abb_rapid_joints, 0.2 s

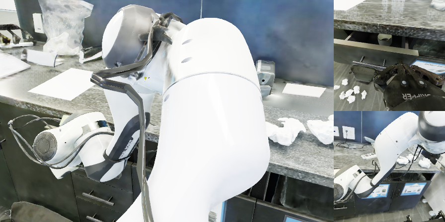R joints 24 61 32 -95 -123 131 -53, 519 539 -78, 75 15 -64, 20 -98 0, 3. Camera -143 -21 571, 78 38 -49, 43 -90 0
MoveAbsJ [23.7,60.8,32.2,-95.2,-122.9,131.2,-52.6], vmax, fine, tool0;
g_MoveTo 2.6;

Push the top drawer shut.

MoveAbsJ [23.3,66.5,31.4,-85.1,-122.7,135.4,-57.8], vmax, fine, tool0;
g_MoveTo 1.8;
